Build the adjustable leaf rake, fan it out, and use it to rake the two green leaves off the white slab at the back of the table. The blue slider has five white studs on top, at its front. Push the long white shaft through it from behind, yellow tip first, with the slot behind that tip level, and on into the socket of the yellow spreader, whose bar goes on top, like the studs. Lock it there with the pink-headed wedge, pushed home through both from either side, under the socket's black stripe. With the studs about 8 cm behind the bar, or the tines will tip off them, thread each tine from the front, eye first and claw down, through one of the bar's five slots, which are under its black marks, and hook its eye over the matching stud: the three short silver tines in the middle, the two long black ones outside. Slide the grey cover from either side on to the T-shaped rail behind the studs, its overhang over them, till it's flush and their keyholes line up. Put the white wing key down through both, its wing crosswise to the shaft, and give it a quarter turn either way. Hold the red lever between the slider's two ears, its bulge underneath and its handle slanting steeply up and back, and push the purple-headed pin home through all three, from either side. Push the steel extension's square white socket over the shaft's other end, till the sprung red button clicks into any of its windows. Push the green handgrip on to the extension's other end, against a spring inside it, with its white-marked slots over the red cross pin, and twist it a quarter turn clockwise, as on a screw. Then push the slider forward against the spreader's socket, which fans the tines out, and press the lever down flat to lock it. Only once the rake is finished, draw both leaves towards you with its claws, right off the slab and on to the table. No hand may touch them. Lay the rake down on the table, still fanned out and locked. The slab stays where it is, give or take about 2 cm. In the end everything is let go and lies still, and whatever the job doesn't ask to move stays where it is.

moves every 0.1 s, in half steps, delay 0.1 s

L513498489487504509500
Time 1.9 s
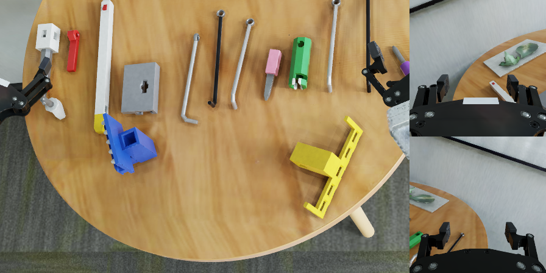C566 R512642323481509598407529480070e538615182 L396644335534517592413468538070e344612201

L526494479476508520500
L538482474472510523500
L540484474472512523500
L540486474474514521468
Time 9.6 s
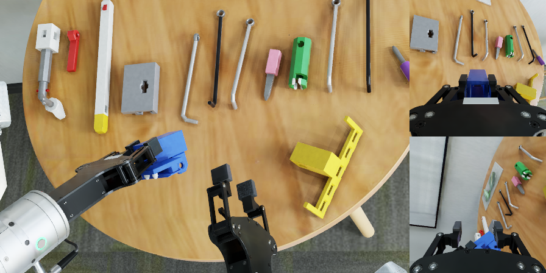C566 R464642288482519597480403515041e501622148 L438649300542564564414550506024e349613206

R459498514491506535500 L507492491503476468490
R475498509496504520500 L509494489501478466490
R490498503499502506500e519504514 L507492491501478466490
Re538504516 L505494491501480466490
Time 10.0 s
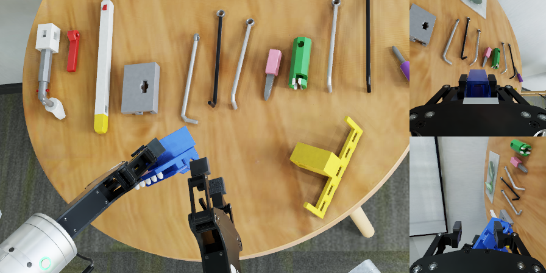C566 R459641290483520596496402519041e499624151 L440647299544553572428569494024e351617197

L507494491501482466490
L505496491499482466490
L505496491498482464490
Re525502512 L505496491498482462490
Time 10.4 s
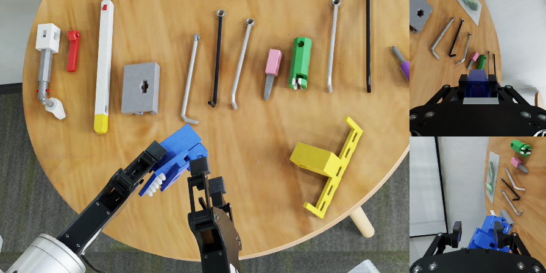C566 R458641290482520596495402519041e504624153 L442645297547541578449585487024e355619188

Re529502513 L503498492498484464490
L503496494498486464490
L503496494500486462490
L503496494500486462490
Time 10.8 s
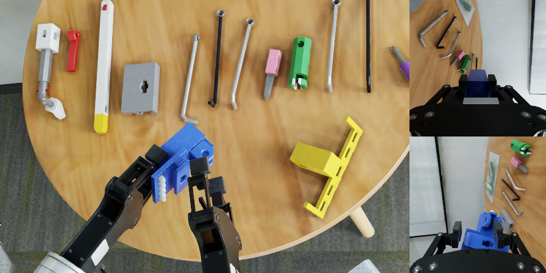C566 R458641290482520596495402519041e506624154 L444644296549527583476595483024e359621180

L501500492498488464490
Re515500509 L501498494498490462490
Re517500510 L501498494498490462490
L500500496498494478490
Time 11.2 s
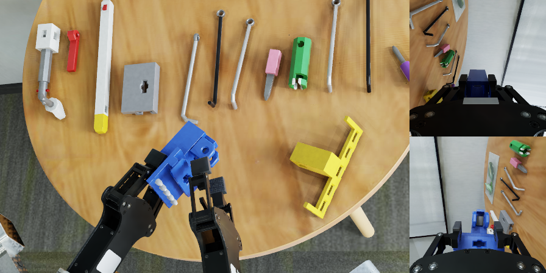C566 R459641290482520596495402519041e508624155 L446642294549514586504598482024e364622175

L496502500497498494490
L494500505
L496498502
L496498502
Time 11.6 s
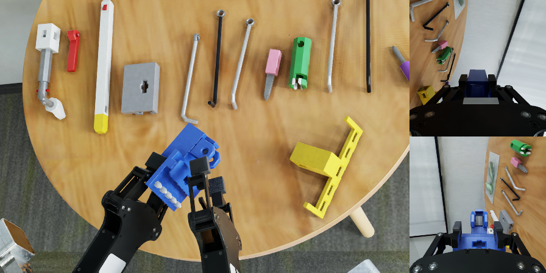C566 R458641290482520596495402519041e508624156 L445643294549514586506598481024e366622173

L496498502
L496498502
L496498502
L496500502
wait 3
R501504512
R500506520502500502500
R500504524
R500502518
R500498516
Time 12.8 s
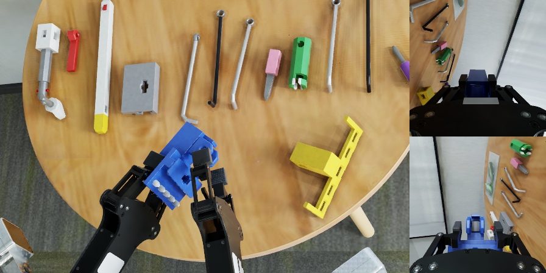C566 R459643294482519596495402519041e508625158 L445643294549514586506598481024e365622173

R498498516
R498500516e506504523
R497500512e510502519
R497498508
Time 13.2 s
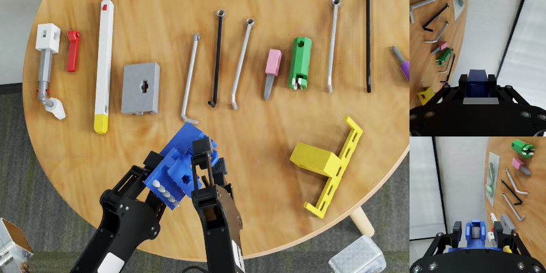C566 R458643296482519596496402519041e508626161 L445643294549514586506598481024e365622173

R497498508
R499500506502502500460
R498498502500502502460
R498498500500500502472e504500504
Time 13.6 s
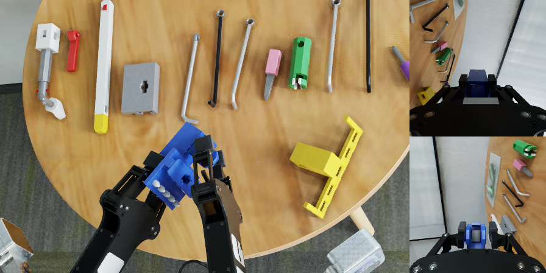C566 R458643298483518597496402518024e508626163 L445643294549514586506598481024e365622173

R498500498500500500477e506500503
R498498498500500500477
R498500498500498500477
hold
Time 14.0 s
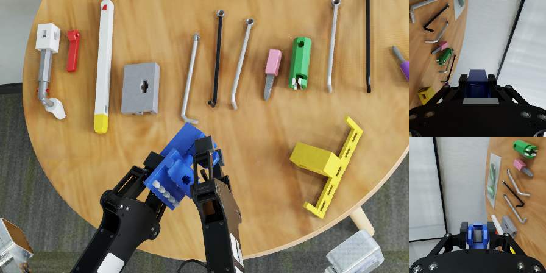C566 R458643298483519597496402518024e509626163 L445643294549514586506598481024e365622173

hold
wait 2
L500498500502500500514
L500498500502500500514
L500500498500500500512
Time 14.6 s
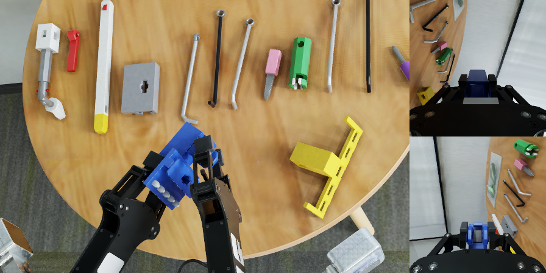C566 R458643297482519597496402518024e509626163 L445642294549513586507598482034e365622173

L500504498
L485502471
L469500447
L475502454
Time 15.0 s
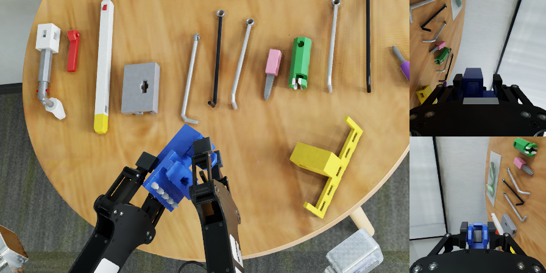C566 R458643297482519597496402518024e510626164 L442641289549513586507598482036e363621171

R490498505500486502490e530498517 L479506492499500514500
R477496510498470502490e547494529 L476506520503498528500
R478490516502464500490 L472506541504498536500
R480490518502464502490 L475508551504498538500
